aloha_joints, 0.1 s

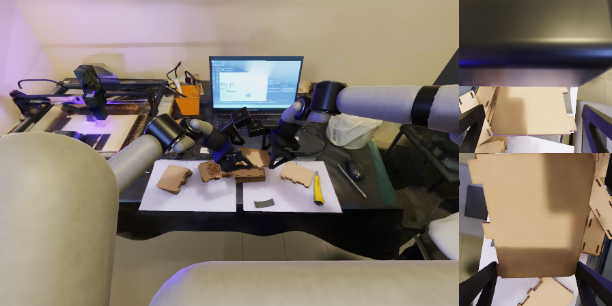R joints -61 33 -72 -84 11 21 -58, 517 -54 139, -7 34 -94, 98 18 -1, 71. L joints -15 42 -27 -121 9 35 -54, 501 19 170, 14 -76 -64, -98 -19 0, 89. Torso joints 680. Base. Camera 63 60 624, 70 0 -72, 0 -100 0
[-0.259, 0.733, -0.471, -2.109, 0.164, 0.618, -0.938, 0.99, -1.073, 0.576, -1.250, -1.461, 0.200, 0.372, -1.012, 0.79, 0.680, 0.000, 0.000, 0.000]

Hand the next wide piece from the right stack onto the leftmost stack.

[-0.261, 0.726, -0.476, -2.104, 0.158, 0.618, -0.935, 1.00, -1.073, 0.576, -1.250, -1.461, 0.200, 0.372, -1.013, 0.72, 0.680, 0.000, 0.000, 0.000]
